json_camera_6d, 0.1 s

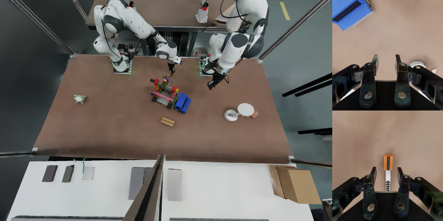R 57 -442 1187, 3 27 96, 44 86 -25, 44. L 347 -176 786, 5 39 92, 84 -52 17, 30. Camera 1053, 0 -31 -95
{"right": {"position": [0.057, -0.442, 1.187], "rotation": [0.900, -0.426, 0.094, 0.436, 0.864, -0.251], "gripper": 0.044}, "left": {"position": [0.347, -0.176, 0.786], "rotation": [-0.548, -0.759, 0.352, 0.835, -0.522, 0.174], "gripper": 0.030}}

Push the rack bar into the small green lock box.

{"right": {"position": [0.062, -0.439, 1.200], "rotation": [0.899, -0.425, 0.102, 0.436, 0.855, -0.282], "gripper": 0.044}, "left": {"position": [0.349, -0.179, 0.785], "rotation": [-0.548, -0.758, 0.355, 0.835, -0.521, 0.177], "gripper": 0.030}}
